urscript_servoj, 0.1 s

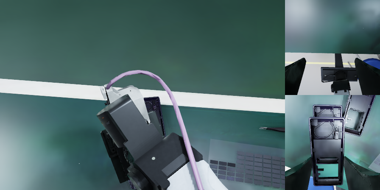R joints 43 88 64 -38 8 14, 263 -9 119, 43 21 -88, 45 -89 0, 55. L joints 12 86 110 -88 4 10, 273 280 310, 43 1 -90, 1 -100 -1, 87. Camera 69 -33 809, 44 3 -90, 7 -100 0
servoj([0.7441, 1.5407, 1.1211, -0.6648, 0.1359, 0.2415]) # right
rq_move(95) # right
servoj([0.2084, 1.5092, 1.9134, -1.5372, 0.0763, 0.1795]) # left
rq_move(0) # left

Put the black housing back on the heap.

servoj([0.7432, 1.5439, 1.1192, -0.6588, 0.1331, 0.2368]) # right
rq_move(109) # right
